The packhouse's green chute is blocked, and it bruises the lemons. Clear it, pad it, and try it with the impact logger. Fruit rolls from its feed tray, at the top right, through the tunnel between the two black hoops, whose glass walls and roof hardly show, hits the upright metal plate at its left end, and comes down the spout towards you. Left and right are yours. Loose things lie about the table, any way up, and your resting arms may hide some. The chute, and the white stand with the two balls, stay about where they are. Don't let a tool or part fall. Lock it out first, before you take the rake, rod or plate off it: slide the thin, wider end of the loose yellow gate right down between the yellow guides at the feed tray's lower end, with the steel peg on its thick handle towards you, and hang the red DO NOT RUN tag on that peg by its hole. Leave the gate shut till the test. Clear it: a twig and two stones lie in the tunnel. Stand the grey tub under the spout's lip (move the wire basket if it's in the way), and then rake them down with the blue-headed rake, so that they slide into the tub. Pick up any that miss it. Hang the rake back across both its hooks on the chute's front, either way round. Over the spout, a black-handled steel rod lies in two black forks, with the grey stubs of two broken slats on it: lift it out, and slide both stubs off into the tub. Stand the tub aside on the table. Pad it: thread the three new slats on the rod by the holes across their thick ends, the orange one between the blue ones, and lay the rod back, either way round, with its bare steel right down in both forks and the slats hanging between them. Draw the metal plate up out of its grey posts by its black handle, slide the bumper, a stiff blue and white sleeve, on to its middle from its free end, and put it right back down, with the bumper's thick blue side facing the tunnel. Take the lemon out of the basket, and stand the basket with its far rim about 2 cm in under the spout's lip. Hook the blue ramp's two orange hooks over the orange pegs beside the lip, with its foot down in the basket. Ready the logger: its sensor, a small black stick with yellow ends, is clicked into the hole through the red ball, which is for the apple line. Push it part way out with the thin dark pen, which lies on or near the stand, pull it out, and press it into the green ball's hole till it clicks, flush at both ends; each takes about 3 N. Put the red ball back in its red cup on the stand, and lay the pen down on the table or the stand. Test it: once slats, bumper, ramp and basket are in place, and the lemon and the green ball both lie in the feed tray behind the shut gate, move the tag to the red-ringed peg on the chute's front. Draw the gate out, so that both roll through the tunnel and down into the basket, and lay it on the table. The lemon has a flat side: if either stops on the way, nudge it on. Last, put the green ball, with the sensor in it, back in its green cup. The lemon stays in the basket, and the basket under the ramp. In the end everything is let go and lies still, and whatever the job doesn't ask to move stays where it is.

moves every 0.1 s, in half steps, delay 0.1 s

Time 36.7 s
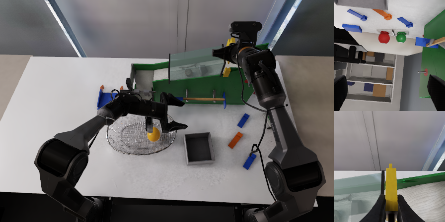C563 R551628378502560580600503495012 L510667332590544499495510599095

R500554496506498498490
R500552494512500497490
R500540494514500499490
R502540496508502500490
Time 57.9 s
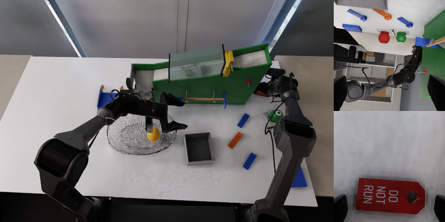C563 R615714389509589544597501477099 L510667332590544499495510599095

R504514508
R504516508
R504516506
R504510504
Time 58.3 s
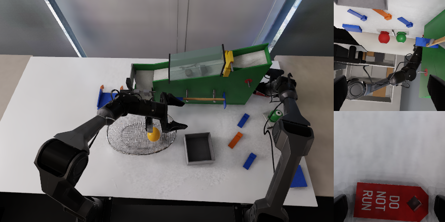C563 R615717391509589544597501477099 L510667332590544499495510599095

R504504502
hold
R504498500
R504498500500502498476
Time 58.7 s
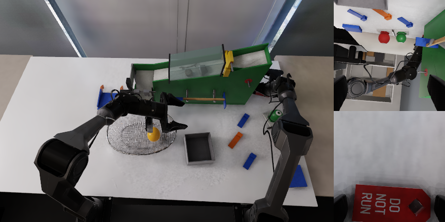C563 R615718391509589544597501477099 L510667332590544499495510599095

R502498500500502498476
R502498500500502500488
R500498500500502500490
R500498500500500500490
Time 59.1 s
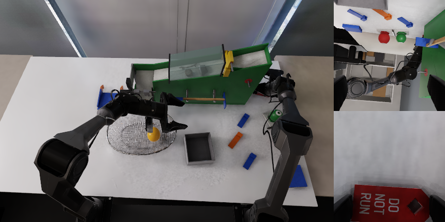C563 R616718391510589544597501476086 L510667332590544499495510599095

R500500500500500500490
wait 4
R508470498
R518440495
R530416492504498492490
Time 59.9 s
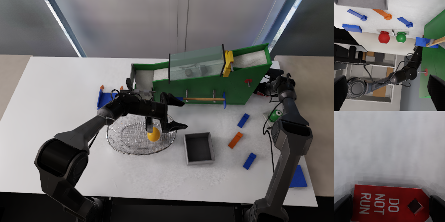C563 R616716391510589543597501476086 L510667332590544499495510599095

R539398490509494481490
R548398491514488469490
R549412489516484463490
R545424487518482459490
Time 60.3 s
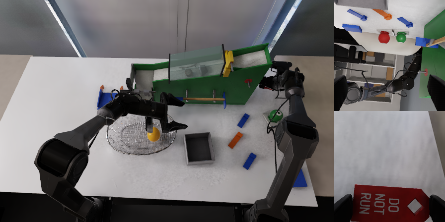C563 R621700391518584550598490481086 L510667332590544499495510599095

R539428486517482457490
R533426486517480457490
R527422486517478457490
R521420485517476457490
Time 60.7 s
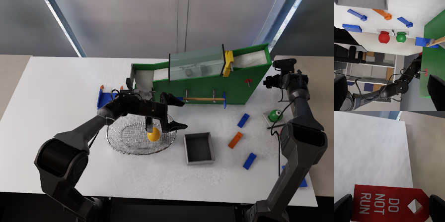C563 R625690390529574561595470491086 L510667332590544499495510599095

R517420481517476457490
R509422477517476457490
R501424476518474459490
R492428474516474459490
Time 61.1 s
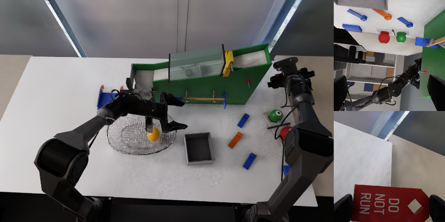C563 R625678387535561572587450501086 L510667332590544499495510599095

R486428473516472459490
R480432469516472461490
R476432467516472463490
R468436464516470463490
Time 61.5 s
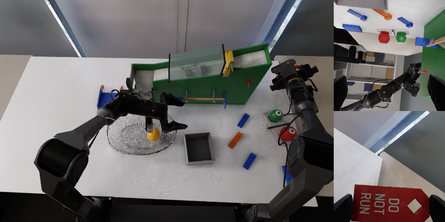C563 R621668383533547582573433509086 L510667332590544499495510599095

R460440460516470463490
R451444457518468463490
R447448455518468465490
R443452451516468467490
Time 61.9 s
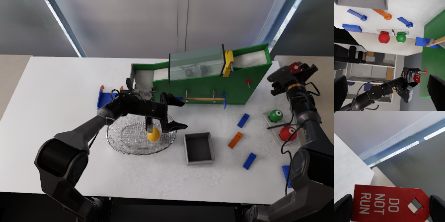C563 R612659377524534591556419515086 L510667332590544499495510599095

R439456450516468467490
R460468462511478477490
R458474462511478479490
R451478455513476479490
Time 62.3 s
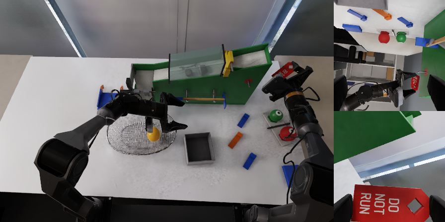C563 R603654371513524596541411517086 L510667332590544499495510599095

R455482459511480481490
R449482455513478481490
R445482449513476481490
R447486451511478483490
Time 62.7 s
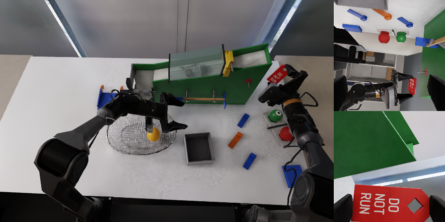C563 R594651364502517598530406516086 L510667332590544499495510599095

R443486447511476483490
R441488443511476483490
R443490445511476485490
R441494443513476485490
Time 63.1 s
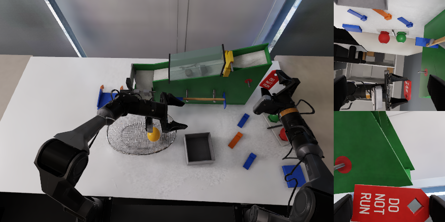C563 R583649356488512599519403514086 L510667332590544499495510599095

R440496439513476485490
R438498438513476485490
R434498440513476487490
R430500442511474487490
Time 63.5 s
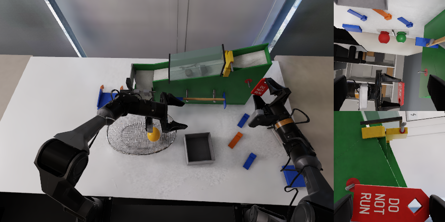C563 R573648347475506597509401509086 L510667332590544499495510599095

R427502444511474489490
R445502459510480491490
R443502491508484496490
R437500520508486496490
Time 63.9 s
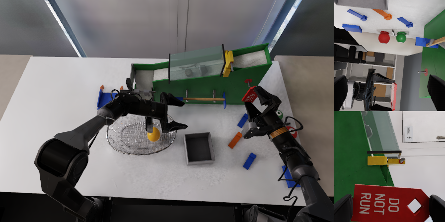C563 R563648340463503593503400504086 L510667332590544499495510599095

R434502532506488498490
R462502528504496500490
R480504533
R490504539
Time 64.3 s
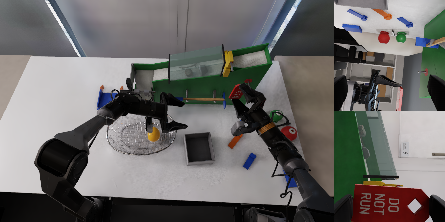C563 R553647344456500590501400500086 L510667332590544499495510599095

R495506542
R494506538
R496506532
R498506526
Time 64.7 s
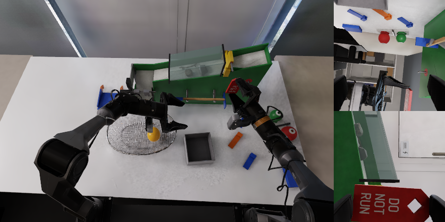C563 R551647350457500590500400500086 L510667332590544499495510599095

R499506524
R499506522
R499506522
R499508520
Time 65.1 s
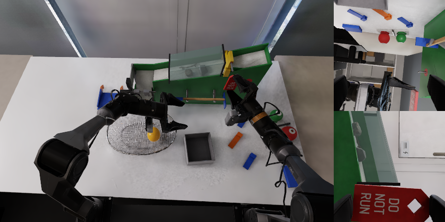C563 R549647353457500590500400500086 L510667332590544499495510599095

R501508516
R505508510
R506506508
R506506506
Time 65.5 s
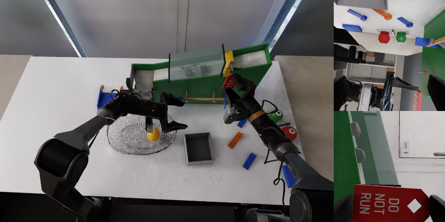C563 R549647354457500590500400500086 L510667332590544499495510599095

R506506506
R506508506
R506506504
R504504502
hold
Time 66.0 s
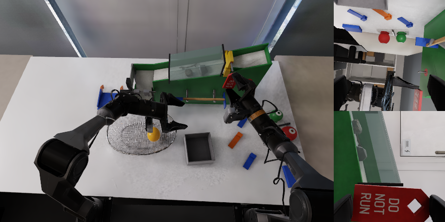C563 R549648355458501591501400501086 L510667332590544499495510599095

hold
hold
R501502512502498498490
R503502524502498496490
R500500528
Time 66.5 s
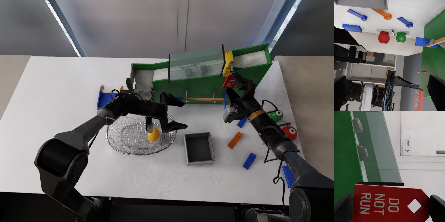C563 R549649357458501591501400502086 L510667332590544499495510599095

R496496526
R497498524
R497502522
R497504518
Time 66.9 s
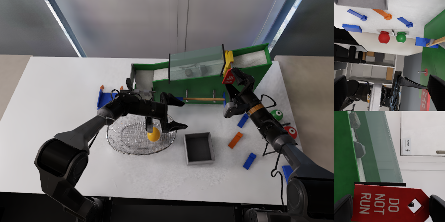C563 R550649361458501591500400501086 L510667332590544499495510599095

R497504510
R499504510
R499504512
R497504516
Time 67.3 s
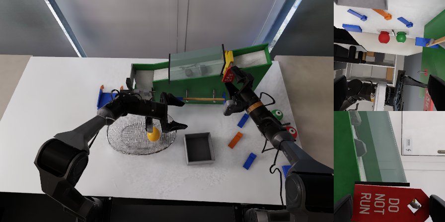C563 R550650364458501591500400501086 L510667332590544499495510599095

R497502510
R498498504
hold
R498496500
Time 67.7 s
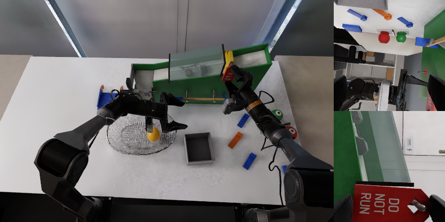C563 R550650365458501591499400501086 L510667332590544499495510599095

R496498500
R496498500
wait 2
R498498498502498500514
R498500498502498500514
R498498498502498500509
hold
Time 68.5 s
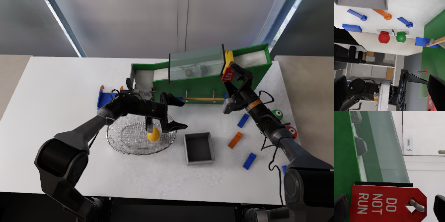C563 R550650365458501591499400500098 L510667332590544499495510599095

hold
hold
hold
hold
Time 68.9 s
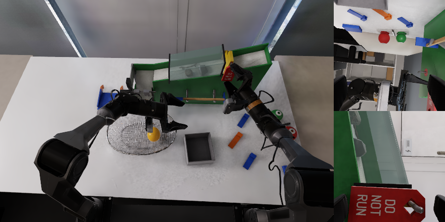C563 R549650365457500590499400500098 L510667332590544499495510599095

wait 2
R514504473 L484500497510504507500
R527504446498502500500 L469500492521510515500
R530504440 L465500492525512515500
R501510446484504507483 L455502491529514518500
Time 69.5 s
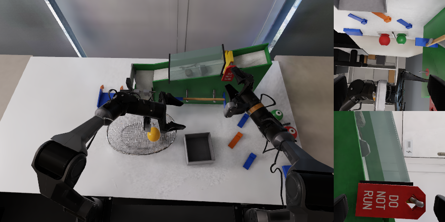C563 R552651359457501590498400501098 L507666331587549500499502600095

R467520452471506516483 L447504489531516522500
R447534457459508520491 L439506486536518526500
R439546460453510523500 L437510484536520528500
R464536472465510516500 L455512487523514521500
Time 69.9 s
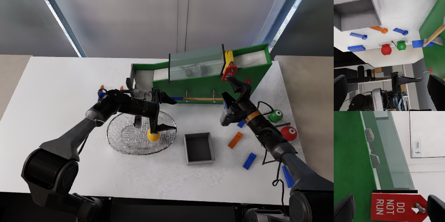C563 R543654352457513590506402517082 L499664330581559503508483598095

R468538468465512516500 L453512487521514521500
R464540460463512516500 L447510487524514525500
R472534464467510514500 L455510489521512521500
R470538460463510514500 L449510491523514523500
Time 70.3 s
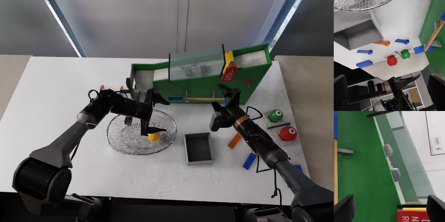C563 R535660347459526587513407534082 L492664329574567506518471594095

R465544454459512514500 L441510489526516527500
R474534464469510512500 L453510491519512521500
R474536465465512512500 L447510491521512523500
R468540466459512514500 L439510492524514527500
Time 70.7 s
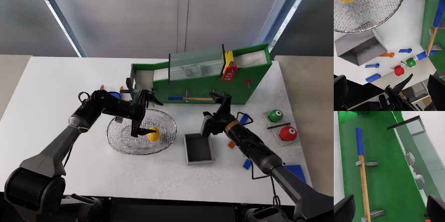C563 R529667341461542582520417551082 L484664328566574511529461587095

R458544464453514515500 L425508490528518532500
R452540469453516515500 L419506491530518536500
R448538475451518513500 L415506491528518538500
R445542481449518511500 L413506491528518540500
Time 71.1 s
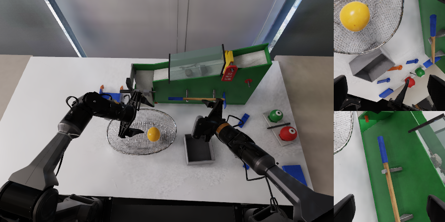C563 R521671336463556574528430566082 L473663326555582518543454578095

R439546488449520511500 L411504491527516542500
R435546490448520509500 L411502491525516543500
R429546492448520507500 L411498491525516543500
R427544492448518507500 L409498491523516543500
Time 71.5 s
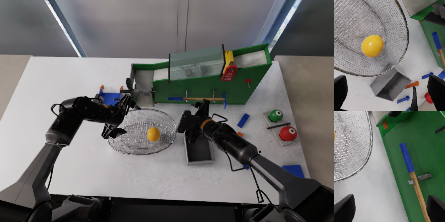C563 R510678336466572561538451579082 L460661325538589527559454566095

R449532491462514506500 L435502492516510531500
R449532485464512504500 L435500492514508529500
R443536481462514502500 L431496490514508531500
R449530483466512502500 L439496492512508529500
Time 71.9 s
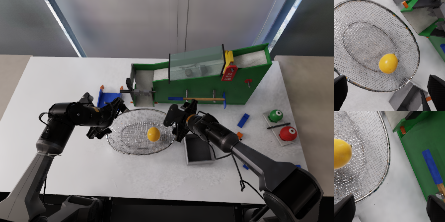C563 R500683336468582548544468584082 L450659323525591534570459559095

R446534473464512502500 L437494490512508531500
R446534469464510502500 L435494490512508531500
R446532467466508500500 L435494490510508531500
R464522474476506499500 L456500495505506522500
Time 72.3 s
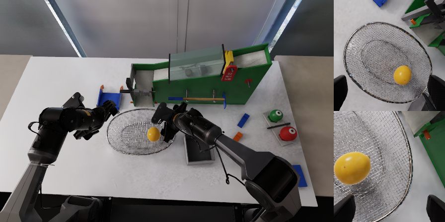C563 R489689332470589533549485586082 L440657322510591541579467552095

R472516474478506499500 L476504497503504512500
R476514475480504499500 L488508499500502506500
R476514475480504499500 L494508498
R479514477482504499500 L496506498
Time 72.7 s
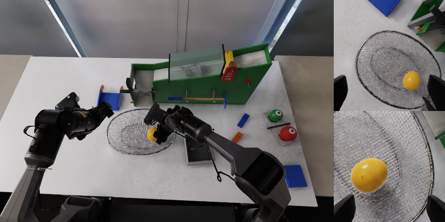C563 R485691330470592527550491586082 L438657321508591541580469551095

R483512477484504499500 L496506500
R485508479486504499500 L496504500
R487506481488502499500 L498502502
R487506483488502499500 L498502502
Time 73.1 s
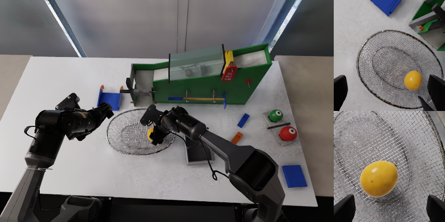C563 R482693328471593522551496586082 L438658321508591541581470551095

R489508483488502499500
R491506485490502499500
R497504486492502498500
R499500488494502498500
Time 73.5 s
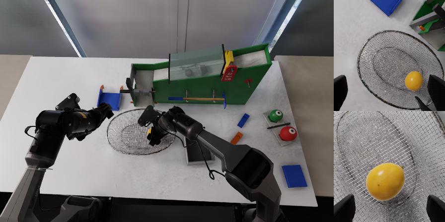C563 R480694327471594519552498586082 L438658321508591541581470551095

R501498490494502500500
R502498492494502500500
R502500492
R502500492
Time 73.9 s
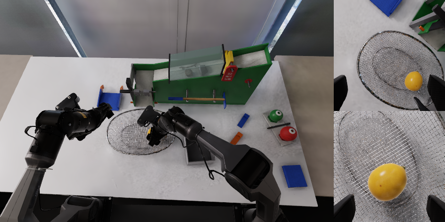C563 R480694327471594519552499585082 L438658321508591541581470551095

R502500492
R502500496
hold
hold
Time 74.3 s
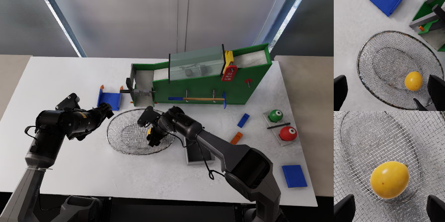C563 R480694326471594517552500585082 L438658321508591541581470551095

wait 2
R490524507
R483544511
R481548511
R479544513
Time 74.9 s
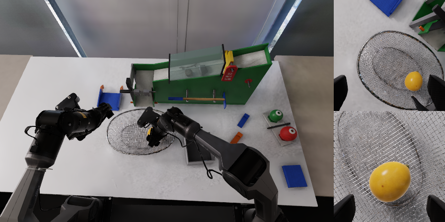C563 R479700326472595516553501585082 L438658321508591541581470551095

R479536513
R481530513
R483526513
R487518511
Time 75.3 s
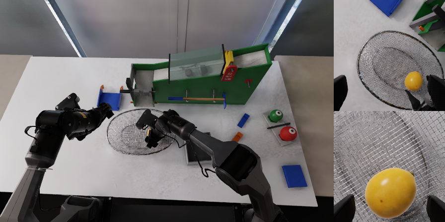C563 R477706327472595516553501585082 L438658321508591541581470551095

R488514509
R488514509
R488514509
R488516509
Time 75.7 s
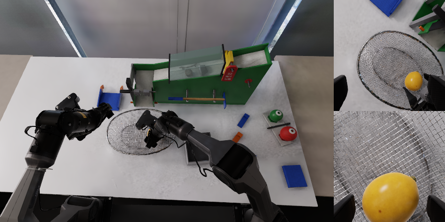C563 R476708328472595516553501585082 L438658321508591541581470551095

R488516509
R490510507
R492504506
R492500504
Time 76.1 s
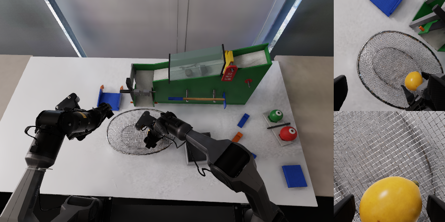C563 R476710328472595516553501585082 L438658321508591541581470551095

R494500504
R494500504504500502471
R494500504504500502471
R496500504502500502484
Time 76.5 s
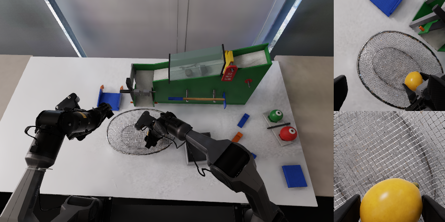C563 R475710329472594517553501585059 L438658321508591541581470551095

R498502504502498500493
R500500502502498500495
R500500502502500500495
R500500502502500500495
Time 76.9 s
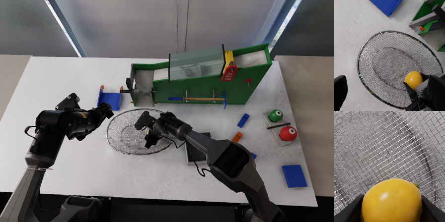C563 R474710329471594517553501585058 L438658321508591541581470551095

R500502500500500500505
R502502500
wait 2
R504470500
R506438502
R508412500
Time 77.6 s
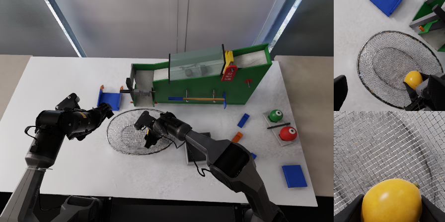C563 R475709329472595516553501585058 L438658321508591541581470551095

R506388502
R527376520504506508500
R552376539505512512500
R581380555507518516500
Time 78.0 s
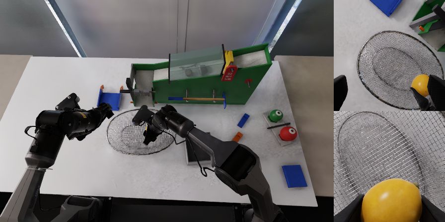C563 R477694330471594517554501584058 L438658321508591541581470551095

R598384562507520518500
R606386556509520519500
R609392546509518519500
R610396535509518517500
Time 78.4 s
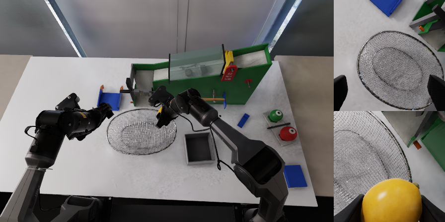C563 R495675343463589527565503576058 L438658321508591541581470551095

R610396529511516517500
R613396519513516517500
R615396513515516517500
R614396503517516517500
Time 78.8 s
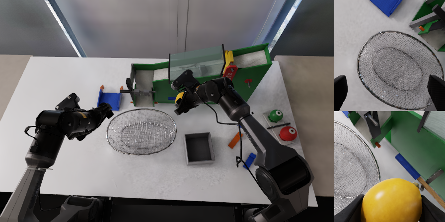C563 R511661348460584536571504570058 L438658321508591541581470551095

R614396497517516517500
R613396487521516517500
R613396481523516515500
R611398477525518513500
